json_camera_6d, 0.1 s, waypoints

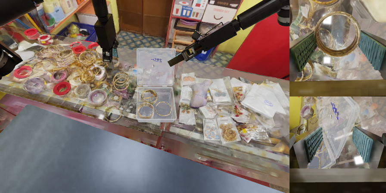R 112 -139 534, -76 35 55, 38 -45 81, 47. L -153 -171 679, -1 55 84, 17 -83 54, 62. Base. Head 19 57. Camera 497, 1 -54 -84
{"right": {"position": [0.112, -0.139, 0.534], "rotation": [-0.531, -0.821, -0.208, 0.383, -0.452, 0.806], "gripper": 0.047}, "left": {"position": [-0.153, -0.171, 0.679], "rotation": [-0.986, -0.142, 0.087, 0.166, -0.825, 0.540], "gripper": 0.062}, "base": [0.000, 0.000, 0.000], "head": [0.327, 0.998]}

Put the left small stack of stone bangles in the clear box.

{"right": {"position": [0.112, -0.140, 0.534], "rotation": [-0.529, -0.822, -0.211, 0.385, -0.454, 0.803], "gripper": 0.050}, "left": {"position": [-0.155, -0.177, 0.670], "rotation": [-0.988, -0.132, 0.078, 0.153, -0.826, 0.543], "gripper": 0.058}, "base": [0.000, 0.000, 0.000], "head": [0.323, 0.995]}
